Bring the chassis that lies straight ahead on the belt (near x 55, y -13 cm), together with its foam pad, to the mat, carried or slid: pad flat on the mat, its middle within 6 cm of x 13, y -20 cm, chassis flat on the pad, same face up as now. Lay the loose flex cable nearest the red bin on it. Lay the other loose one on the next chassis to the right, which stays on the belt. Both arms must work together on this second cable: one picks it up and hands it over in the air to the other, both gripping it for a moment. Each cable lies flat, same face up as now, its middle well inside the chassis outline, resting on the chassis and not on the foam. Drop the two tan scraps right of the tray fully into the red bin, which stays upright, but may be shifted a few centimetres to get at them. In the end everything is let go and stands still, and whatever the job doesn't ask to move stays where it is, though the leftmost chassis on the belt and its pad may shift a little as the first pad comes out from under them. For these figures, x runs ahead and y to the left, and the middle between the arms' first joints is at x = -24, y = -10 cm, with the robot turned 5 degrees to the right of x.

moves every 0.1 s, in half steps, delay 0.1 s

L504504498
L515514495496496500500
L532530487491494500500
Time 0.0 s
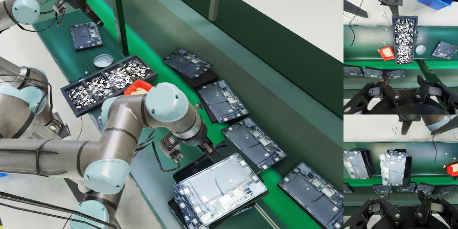C551 R526677362537589526444499583087 L424674514539588529443498582088

L553550477487488500500
L574572465480484501500
L592594451476478500500
L605616436472474502500
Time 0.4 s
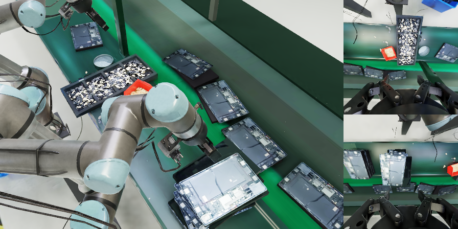C551 R526677362537589526444499583087 L430679512538589526440502580088

L613636421469470504500
L614652405465466506500
L612668391464462508500
L606680378465458510500
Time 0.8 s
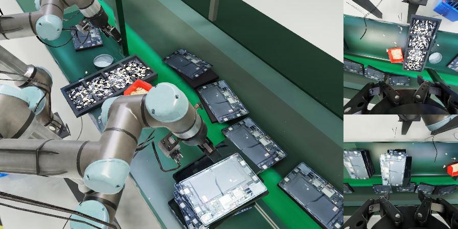C551 R526677362537589526444499583087 L443694503534592518430511571088

L595690366465454515500
L580698357466452516500
L563700350469450519500
L545700348472448520500
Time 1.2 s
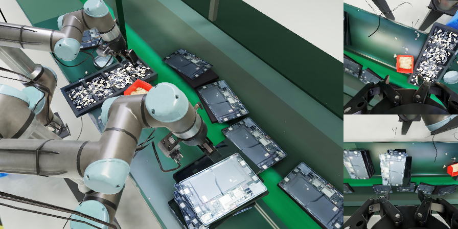C551 R526677362537589526444499583087 L455716488526596510418517555088

L525698348475448521500
L507690353480448523500
L491682360483450524500
L478668371486452522500
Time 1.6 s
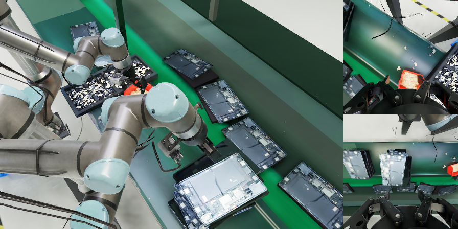C551 R526677362537589526444499583087 L459740469516599503407514534088

L467654385491456522500
L461638399492460520500
L458618413495464518500
L459600429496468515500
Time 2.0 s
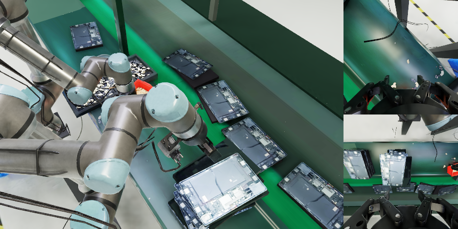C551 R526677362537589526444499583087 L456759455507600501401507515088

L464578444497474512500
L472556460500482509500
L482536476501488506500
L489520485500494504500
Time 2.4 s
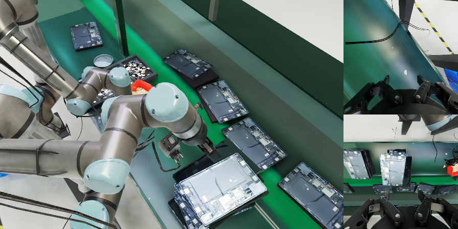C551 R526677362537589526444499583087 L452769448501600500400501504088

L495510494
L498506496
hold
hold
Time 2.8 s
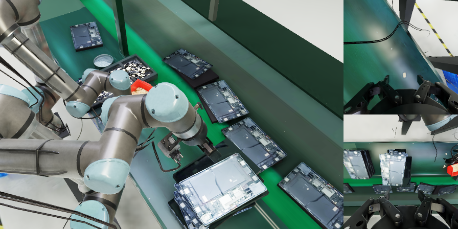C551 R526677362537589526444499583087 L451771447500600500400500502088

hold
hold
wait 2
L500500500500500500482
L498500501500500500482
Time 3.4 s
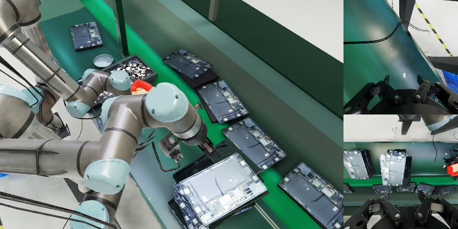C551 R526677362537589526444499583087 L451771446500600500400500502088

L496502500500500500464
L494504501500500500464
L492504502500500500460
L491506500500500500464
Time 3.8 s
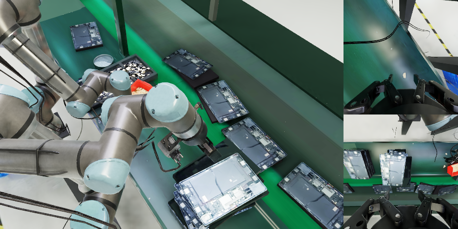C551 R526677362537589526444499583087 L451772446500600500400500502065

L494506501500500500464
L494506501500500500472
L496506500500500500480
L496506500500500500488
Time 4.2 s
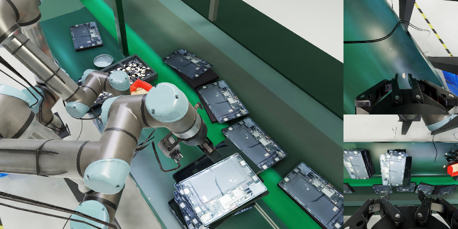C551 R526677362537589526444499583087 L450772446500600500400500502031

L496508500
L496508500
L496508502
L498508501
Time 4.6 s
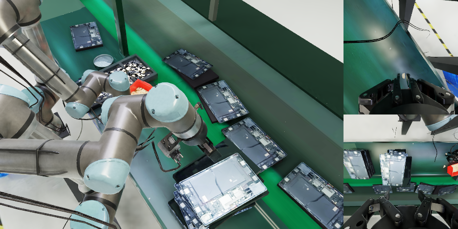C551 R526677362537589526444499583087 L450773446500600500400500502024

L498510501
L498508501
L498508501
L496508502
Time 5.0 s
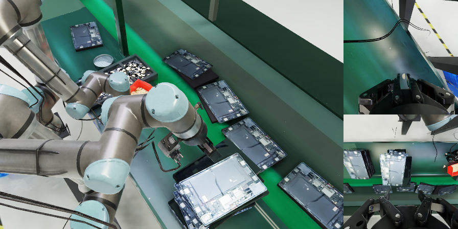C551 R526677362537589526444499583087 L450774446500600500400500502024

L496508502
L496506502
L496506502
L498506501
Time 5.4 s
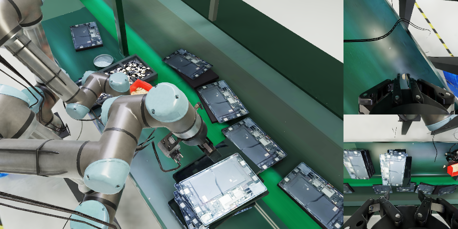C551 R526677362537589526444499583087 L450774446500600500400500502024

L498506501
L498506501
L498506501
L498506501
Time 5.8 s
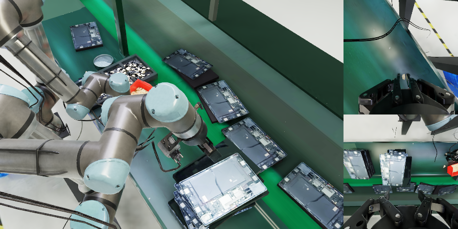C551 R526677362537589526444499583087 L450775446500600500400500502024

L498506501
L498506501
L498506501
L498506501
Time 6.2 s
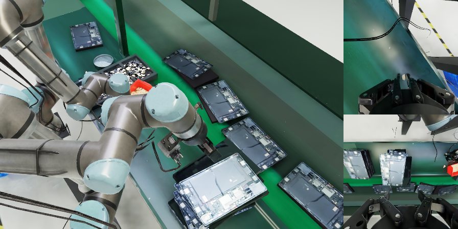C551 R526677362537589526444499583087 L450776446500600500400500502024

L498506501
L498504501
L498504501
L498504501
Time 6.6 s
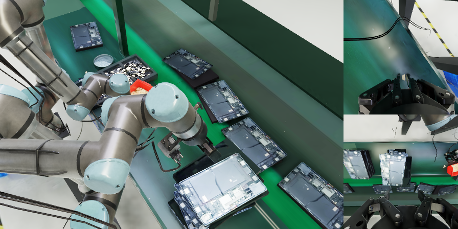C551 R526677362537589526444499583087 L450776446500600500400500502024

L498506501
L498506501
L498506501
L500504500
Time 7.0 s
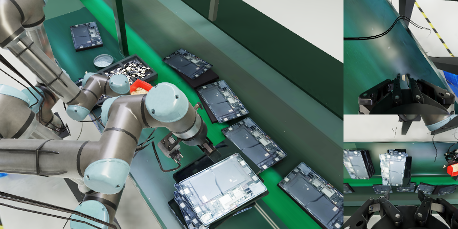C551 R526677362537589526444499583087 L450777446500600500400500502023

L498506501
L500500500
hold
L500498500
L498496501
L498494501
L498494501
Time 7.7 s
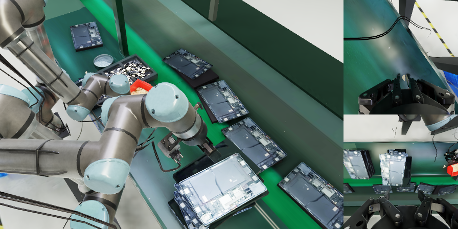C551 R526677362537589526444499583087 L450777446500600500400500502024

L500494500
L500496500
L501498502
L499500503
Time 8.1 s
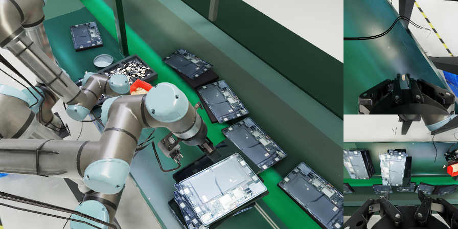C551 R526677362537589526444499583087 L450776447500600500400500502024

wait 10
L500500500500500500476
L500500500500500500477
L500500500500500500477
hold
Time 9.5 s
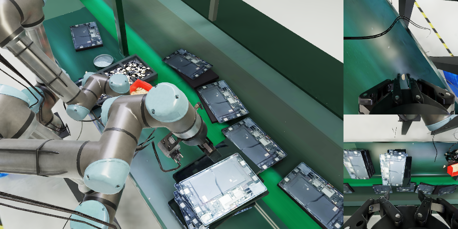C551 R526677362537589526444499583087 L450776447500600500400500502018

L500482500500500500487
L500462500500500500492
L508430530500500500492
L516402557500500500492
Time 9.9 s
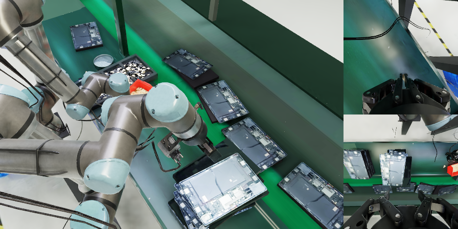C551 R526677362537589526444499583087 L449775447500600500400500502009

L524380586
L526368605
L521394585
L514426562
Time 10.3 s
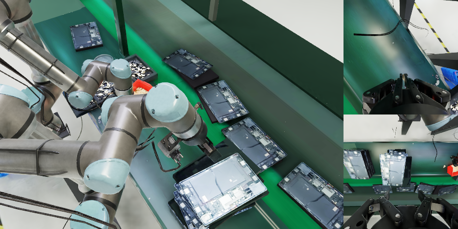C551 R526677362537589526444499583087 L452762456500600500400500502009

L508456536
L504478518
L502490508
L502494504
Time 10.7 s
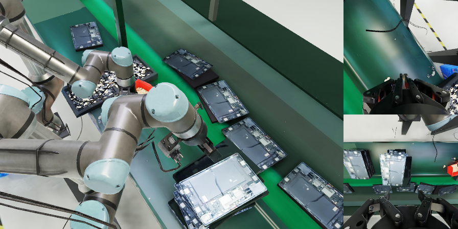C551 R526677362537589526444499583087 L453755461500600500400500502009

hold
hold
hold
hold
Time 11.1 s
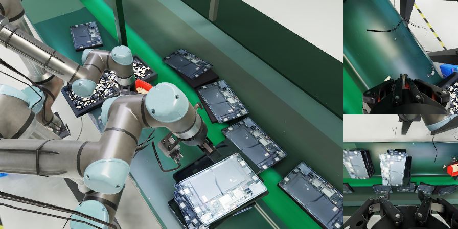C551 R526677362537589526444499583087 L453754462500600500400500502009

L505504511500502500492
L520508546500506500491
L538516597500514500491
L550524651500520500491
L551532690500524500492
L544536703500524500492
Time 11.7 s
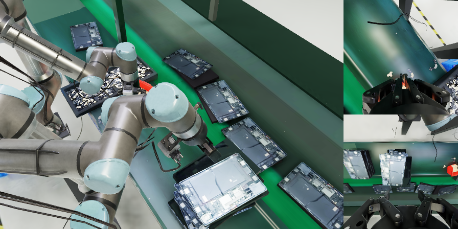C551 R526677362537589526444499583087 L457755472500600500400500506009

L531534676500520500492
L518526625500514500492
L509518578500508500492
L504510540
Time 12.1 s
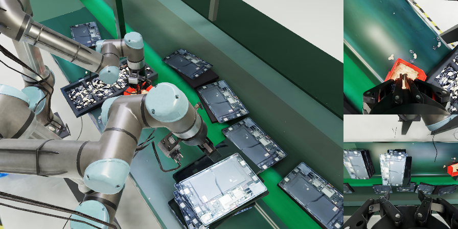C551 R526677362537589526444499583087 L462759493500600500401500515009

L502506519
L502504508
L502502504
hold
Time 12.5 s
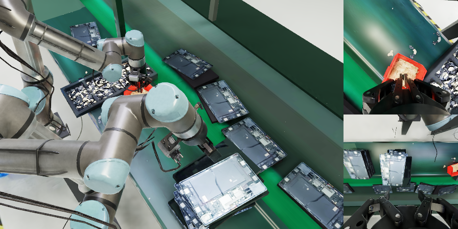C551 R526677362537589526444499583087 L462760496500600500401500516009

hold
hold
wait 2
L499500498500500500516
L500500500500500500516
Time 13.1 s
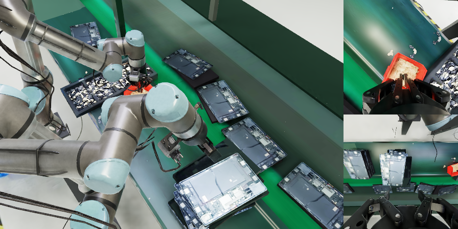C551 R526677362537589526444499583087 L462760496500600500401500516009

L500500500500500500516
L500500500500500500516
L500490500500500500522
L500480500500500500510
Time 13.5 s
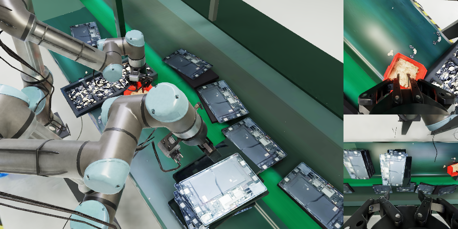C551 R526677362537589526444499583087 L462760496500600500401500516025

L500470500500500500521
L500462500500500500521
L500470500500500500514
L500478500500500500510
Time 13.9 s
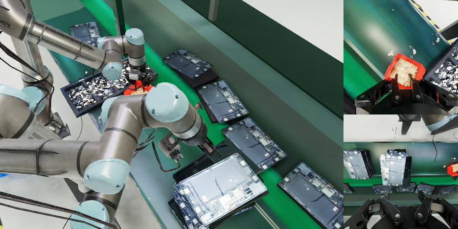C551 R526677362537589526444499583087 L462757496500600500401500516042

L500486500
L500492500
L500496500
hold
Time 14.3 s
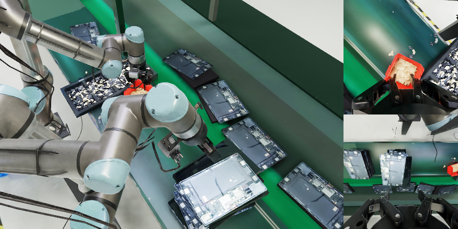C551 R526677362537589526444499583087 L462755496500600500401500516046

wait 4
L502500495500494500500
L506502488500484500500
L511502481500474500500
L516502473500462500500
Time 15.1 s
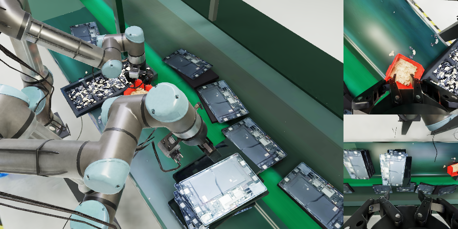C551 R526677362537589526444499583087 L462755496500600500401500514046

L521502465500452500500
L524504457500444500500
L526504452500436500500
L528506447500430500500
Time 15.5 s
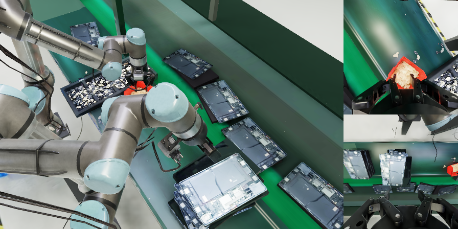C551 R526677362537589526444499583087 L465755491500600500400500492046

L529506444500426500500
L530506441500424500500
L527506441500424500500
L527506441500426500500
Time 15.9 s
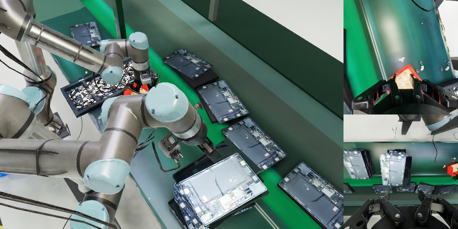C551 R526677362537589526444499583087 L468755485500600500406500465046

L524506444500428500500
L523506447500434500500
L520504453500440500500
L518504458500448500500
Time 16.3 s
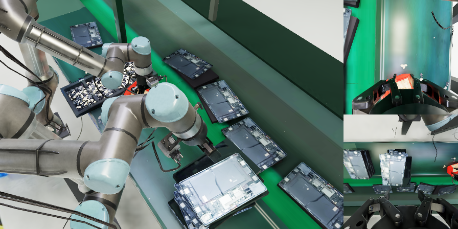C551 R526677362537589526444499583087 L471756478500600500421500439046

L512504465500458500500
L510504475501468502500
L506504484501480502500
L505502491501488502500
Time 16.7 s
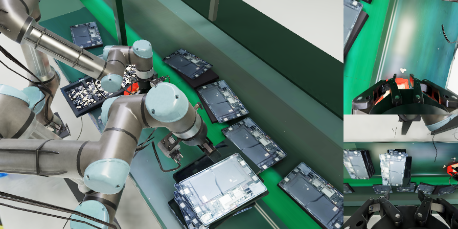C551 R526677362537589526444499583087 L473756474500600500435500424046

L500504496
hold
hold
hold
